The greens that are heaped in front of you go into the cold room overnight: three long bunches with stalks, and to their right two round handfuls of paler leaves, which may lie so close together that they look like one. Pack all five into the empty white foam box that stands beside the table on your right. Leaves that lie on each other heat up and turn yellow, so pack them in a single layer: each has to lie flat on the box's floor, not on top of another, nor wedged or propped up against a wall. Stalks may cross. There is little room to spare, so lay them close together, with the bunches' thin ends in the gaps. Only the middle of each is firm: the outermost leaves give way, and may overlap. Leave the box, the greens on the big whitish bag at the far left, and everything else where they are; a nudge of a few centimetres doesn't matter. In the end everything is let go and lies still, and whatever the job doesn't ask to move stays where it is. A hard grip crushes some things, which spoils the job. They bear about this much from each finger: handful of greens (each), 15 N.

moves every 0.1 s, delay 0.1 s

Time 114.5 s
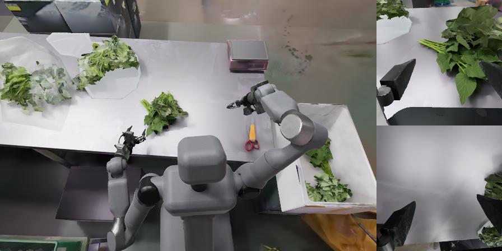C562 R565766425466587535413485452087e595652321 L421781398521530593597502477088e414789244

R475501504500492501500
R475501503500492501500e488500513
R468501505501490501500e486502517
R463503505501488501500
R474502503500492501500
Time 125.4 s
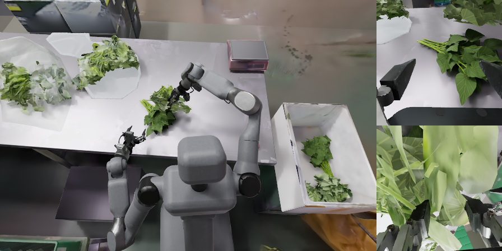C562 R463767431439577485498479402046e569693377 L421781398521530593597502477088e414789244

R498494501
R499494502
R499494502
R499494502
R499495501
R499496500
R499496500
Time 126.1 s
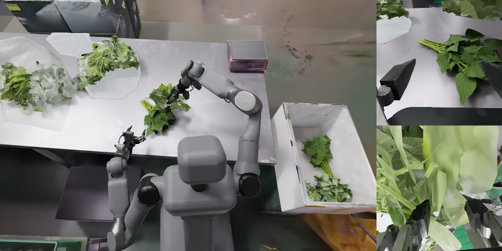C562 R462766431438577485498479402046e569692376 L421781398521530593597502477088e414789244

R500498500
hold
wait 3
R514499499500503500500
R528497498500505499500
R537496498501506499500
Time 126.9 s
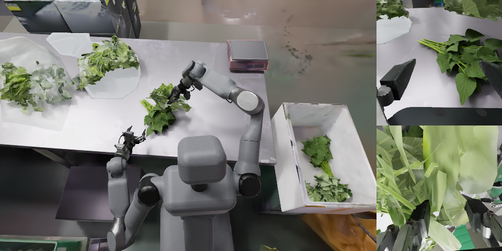C562 R467765431438577487495480402046e574690374 L421781398521530593597502477088e414789244

R537497496501506499500
R537499494500506498500e529481482
R537499495500506498500e524478480
R540500497501506497500
R541500498501506498500
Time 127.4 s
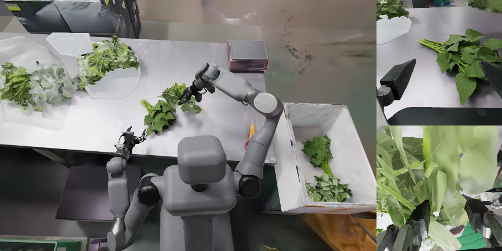C562 R483763429438578494485481403046e588683367 L421781398521530593597502477088e414789244

R527500497501504499500
R526499497501504499500e512484482
R532499496500505498500e513481478
R542500499501507497500
R528500499501505498500
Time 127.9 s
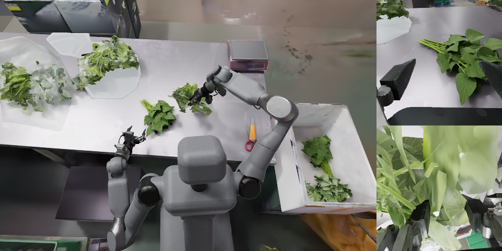C562 R499762427439579501476482404046e598677357 L421781398521530593597502477088e414789244

R526499497500504499500e511489482
R532499496500505498500e512486478
R542500498501507497500
R528500499501505499500
R527499498500504499500
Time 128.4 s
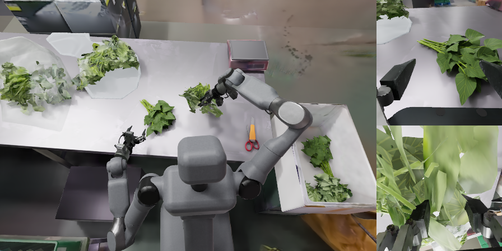C562 R514761425441581507467484407046e606673347 L421781398521530593597502477088e414789244

R533499497500505498500e509488478
R539498497501507498500e509486473
R528500498500505498500
R527499498500504499500
R533499497500505498500
